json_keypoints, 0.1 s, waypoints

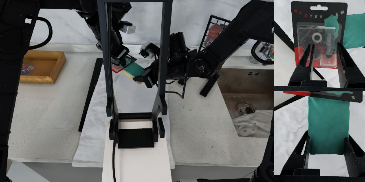R 336 -29 147, 48 64 -60, 79 -61 -1, 46. L 371 46 180, 25 -23 -94, -68 -73 0, 32. Camera -110 12 579, 65 -4 -76, -4 -100 2
{"right": {"points": [277.7, -105.6, 218.9, 309.7, -8.7, 147.6, 361.9, -48.8, 146.9]}, "left": {"points": [341.2, 73.7, 293.4, 352.9, 26.9, 180.5, 388.4, 64.6, 180.4]}}

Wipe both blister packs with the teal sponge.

{"right": {"points": [283.8, -91.1, 219.1, 334.3, -6.8, 149.4, 350.6, -19.3, 149.2]}, "left": {"points": [340.7, 73.1, 293.2, 363.5, 38.3, 180.2, 377.1, 53.0, 180.2]}}
